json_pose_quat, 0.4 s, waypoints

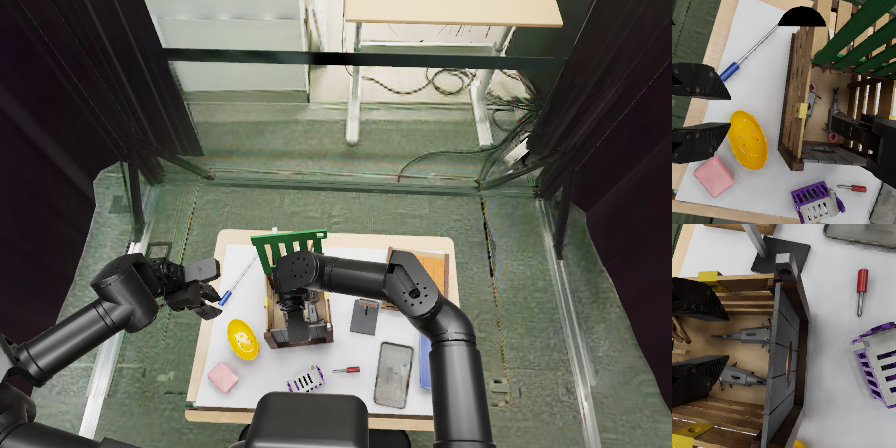R 431 64 126, 19 -11 -98, -20 97 -14, 41. L 387 287 203, 7 -25 -97, -97 -26 0, 27. Camera 65 -44 1292, 47 2 -88, 4 -100 0
{"right": {"position": [0.431, 0.064, 0.126], "rotation": [0.090, -0.106, 0.988, -0.064], "gripper": 0.041}, "left": {"position": [0.387, 0.287, 0.203], "rotation": [0.078, 0.786, -0.605, 0.104], "gripper": 0.027}}

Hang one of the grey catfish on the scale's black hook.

{"right": {"position": [0.435, 0.050, 0.034], "rotation": [0.095, -0.133, 0.984, -0.077], "gripper": 0.040}, "left": {"position": [0.387, 0.287, 0.202], "rotation": [0.078, 0.785, -0.605, 0.104], "gripper": 0.026}}
